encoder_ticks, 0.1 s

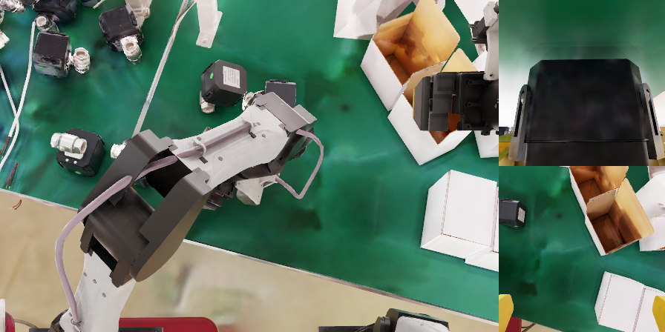R joints -13 77 99 -83 -5 -12, 279 -276 329, 50 -1 -87, 1 -100 2, 94. L joints -45 123 87 -77 -33 53, 289 76 62, 15 63 -77, -97 25 1, 66. Camera -11 4 864, 36 -2 -93, -1 -100 2
1903,2922,3176,1104,1989,1913,94,1539,3446,3034,1172,1671,2653,66

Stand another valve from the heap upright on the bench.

1903,2922,3176,1104,1989,1913,94,1538,3440,3033,1169,1669,2650,50
